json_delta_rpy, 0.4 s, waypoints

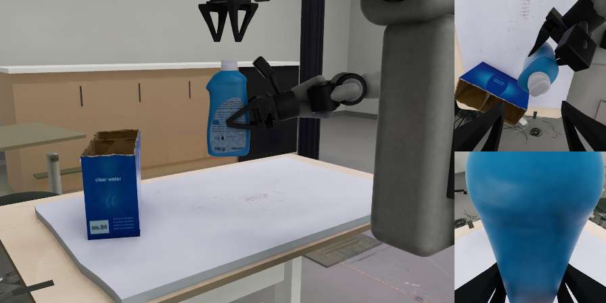R 414 21 206, 55 79 -27, 82 -58 -1, 43. L 426 23 375, 2 0 -100, -99 -12 -2, 60. Camera -319 560 345, 79 -57 -22, -58 -81 0

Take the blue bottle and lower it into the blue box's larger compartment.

{"right": {"position": {"x": 0.0, "y": 0.0, "z": 0.1}, "grip": 0.00}, "left": {"position": {"x": -7.3, "y": 1.8, "z": -53.6}, "rotation": {"roll": 0.1, "pitch": 0.9, "yaw": -0.2}, "grip": 0.68}}
